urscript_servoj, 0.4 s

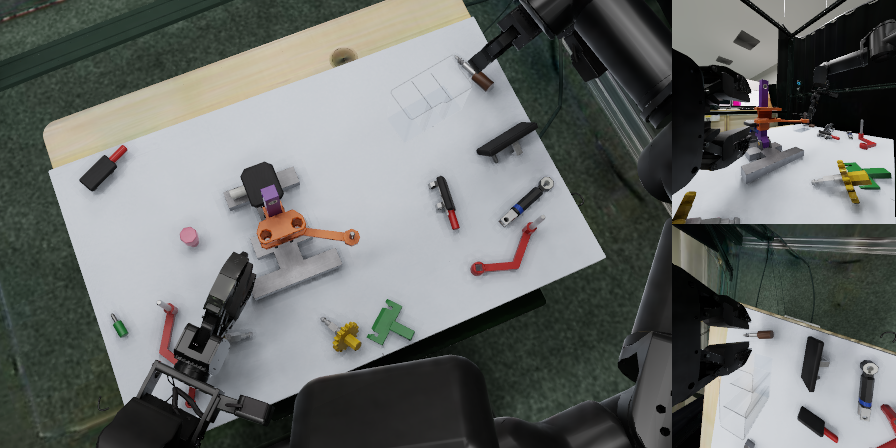R joints -86 -48 83 -55 128 -69 -43, 562 -425 63, 18 21 -96, -34 93 14, 24. L joints -78 67 -135 -134 -28 31 39, 372 71 114, 69 -73 -4, -5 1 -100, 47. Camera 131 40 1046, 25 -12 -96, -39 -92 1
servoj([-1.5020, -0.8403, 1.4401, -0.9549, 2.2418, -1.1996, -0.7476]) # right
rq_move(181) # right
servoj([-1.3697, 1.1770, -2.3639, -2.3355, -0.4971, 0.5447, 0.6723]) # left
rq_move(108) # left

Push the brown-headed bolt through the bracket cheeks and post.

servoj([-1.5353, -0.8192, 1.5285, -0.9175, 2.1950, -1.1577, -0.7498]) # right
rq_move(106) # left
